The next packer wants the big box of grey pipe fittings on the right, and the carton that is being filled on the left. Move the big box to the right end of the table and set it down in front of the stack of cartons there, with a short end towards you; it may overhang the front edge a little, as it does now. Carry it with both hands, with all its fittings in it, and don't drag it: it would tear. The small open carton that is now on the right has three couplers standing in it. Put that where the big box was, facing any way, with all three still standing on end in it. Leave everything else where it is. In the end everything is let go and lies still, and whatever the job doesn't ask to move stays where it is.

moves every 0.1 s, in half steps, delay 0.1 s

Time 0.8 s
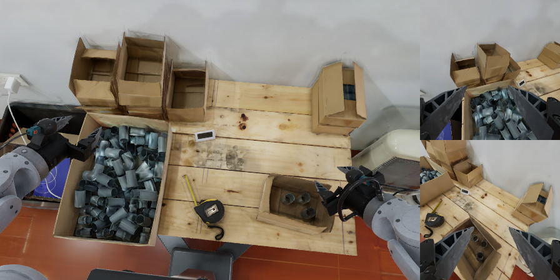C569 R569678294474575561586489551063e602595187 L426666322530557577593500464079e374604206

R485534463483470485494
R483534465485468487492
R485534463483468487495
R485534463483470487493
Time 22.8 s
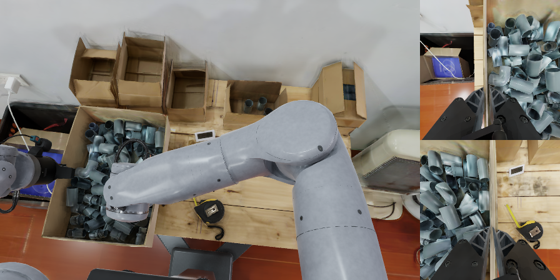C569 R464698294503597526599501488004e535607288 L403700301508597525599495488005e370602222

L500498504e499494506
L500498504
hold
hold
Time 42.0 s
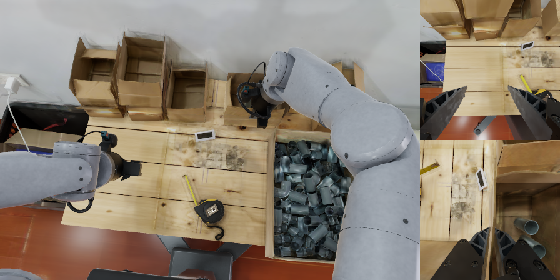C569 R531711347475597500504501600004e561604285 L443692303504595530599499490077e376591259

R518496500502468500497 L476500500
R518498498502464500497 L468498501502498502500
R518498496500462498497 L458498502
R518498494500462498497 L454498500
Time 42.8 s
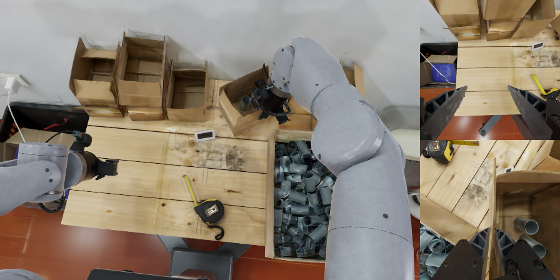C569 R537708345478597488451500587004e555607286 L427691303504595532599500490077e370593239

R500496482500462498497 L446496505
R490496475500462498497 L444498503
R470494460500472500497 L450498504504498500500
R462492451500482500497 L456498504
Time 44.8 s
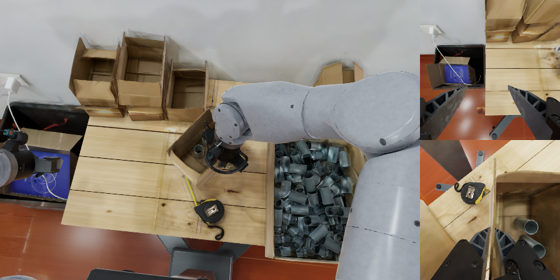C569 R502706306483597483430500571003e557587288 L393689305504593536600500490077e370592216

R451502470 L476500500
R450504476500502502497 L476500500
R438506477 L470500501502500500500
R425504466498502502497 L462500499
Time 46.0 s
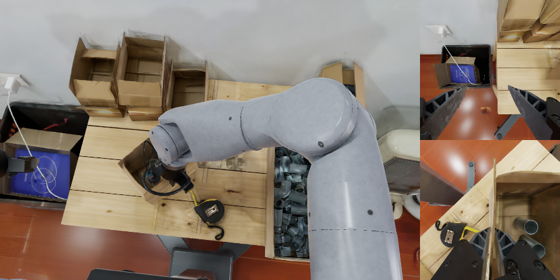C569 R468708295482597485437500577003e537595290 L380689305504593537600500491077e371590215

R447506487500502502497
R447506487500504500497
R437506487
R420506481498504502497
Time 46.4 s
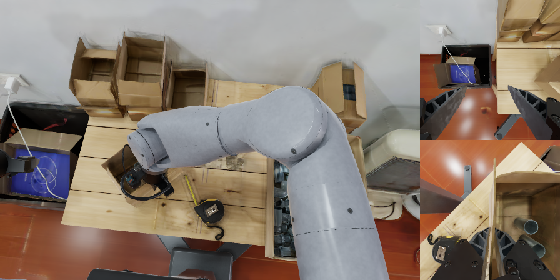C569 R459709294482597486439500579003e530598290 L380689305504593537600500491077e371590215

R446506485
R448510484500502500497
R445514487500504500497
R442514481500504502497e466544483
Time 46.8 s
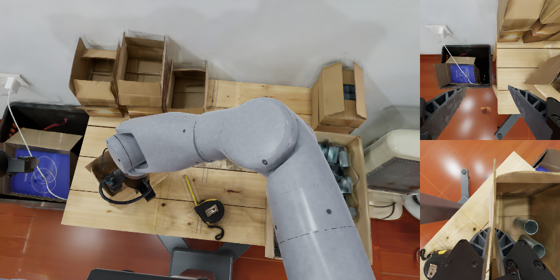C569 R446711292481597486441500581003e521603287 L380689305503593537600500491077e371590215

R463510487e483538487
R477518488
R486526495
R490528495
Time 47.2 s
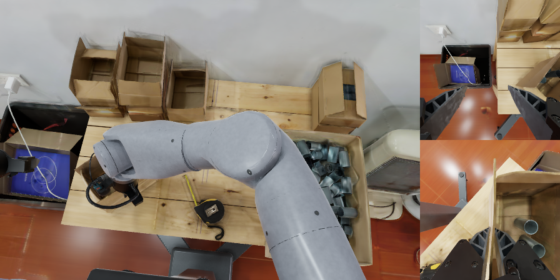C569 R441714290480597486442499582003e517609285 L380689305503593537600500491077e371590215

R492522495
R494518495e497530488
R495516494e501530490
R495510492
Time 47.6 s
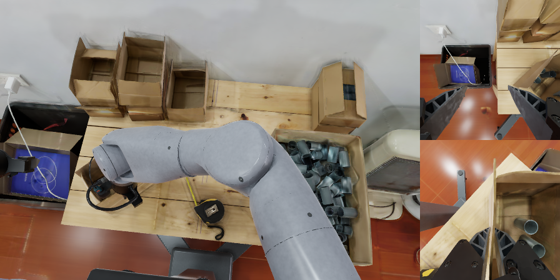C569 R439718290480597487442499581003e516613283 L380689305503593537600500491077e371590215

R498508498
R498508502
R498512500 Le500490504
R500512496e501524490 Le500490504
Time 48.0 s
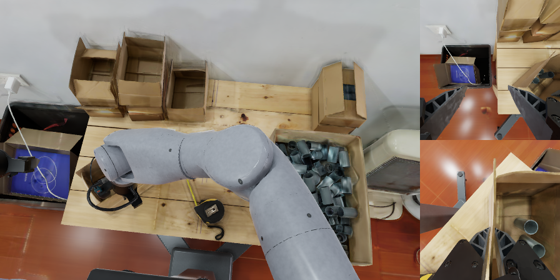C569 R439720290480597486442499582003e516616282 L380689306503593537600500491077e371589215

R500508496e503522492
R497504494
hold
hold
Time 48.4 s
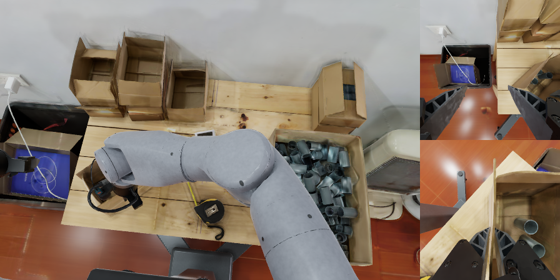C569 R439721289480597486442500581003e516618281 L380689305503593537600500491077e371589215

hold
R500500502500500498525
R500500502500500498525
R498500500500500500517
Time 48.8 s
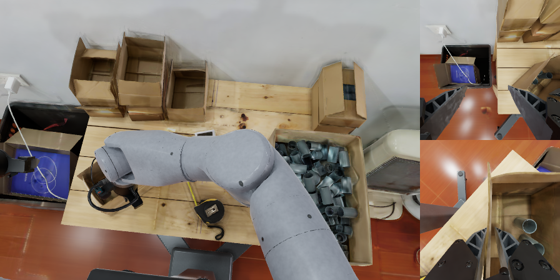C569 R439721290481597486442500582018e516618281 L380689305503593537600500491077e371588215

hold
hold
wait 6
R502486502
R506470503
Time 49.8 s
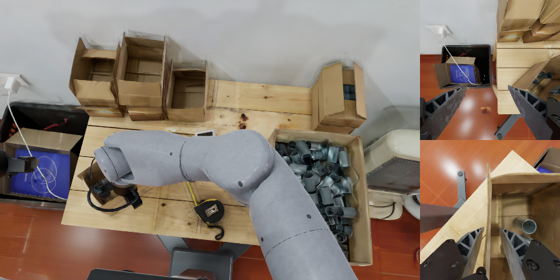C569 R439721290481597486442500582027e516617282 L380689305503593537600500491077e371588215

R513440509
R517422515
R520410520
R520408520
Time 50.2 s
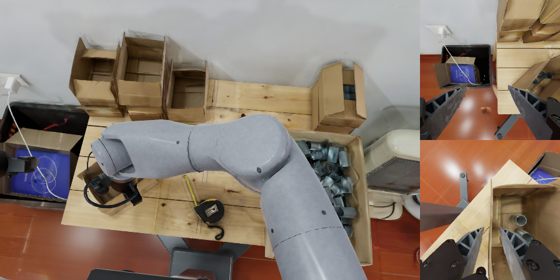C569 R442707291481597485442501581027e522609286 L380689305503593537600500491077e371588215

R520410520502500500540e542452518
R518414521502500500540e537454515
R509448513500500502537
R505482508500500502517
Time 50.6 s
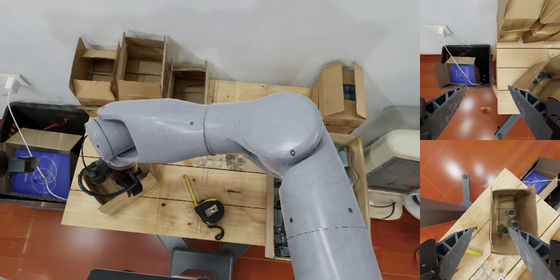C569 R445691294481597486442500581071e528601289 L380689305503593537600500491077e371588215

R502498500500500500506
hold
hold
hold
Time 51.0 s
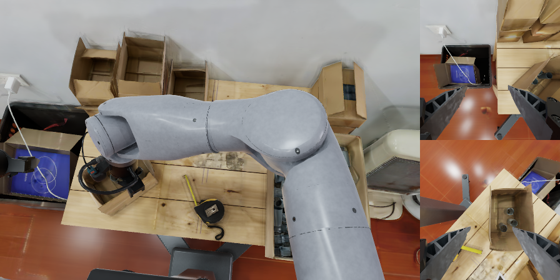C569 R445691294481597486442500581077e529600289 L380689305503593537600500491077e371588215

hold
hold
hold
hold
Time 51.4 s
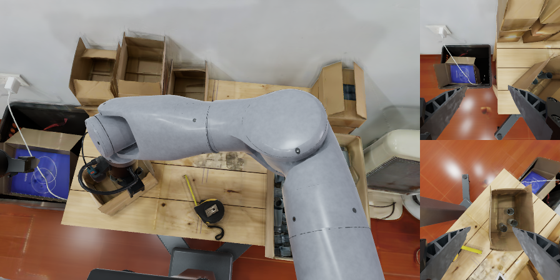C569 R445691294481597486442500581077e529600289 L380689305503593537600500491077e371588215

hold
hold
hold
hold
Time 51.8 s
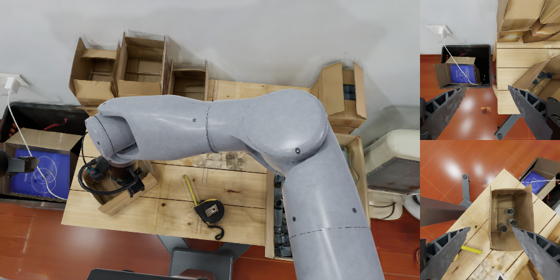C569 R445691294481597486442500581077e529600289 L380689305503593537600500491077e371588215

hold
hold
hold
hold
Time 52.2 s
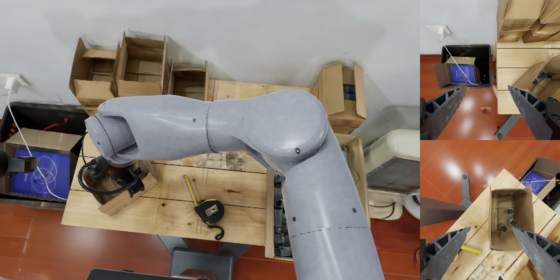C569 R445691294481597486442500581077e529600289 L380689305503593537600500491077e371588215

done
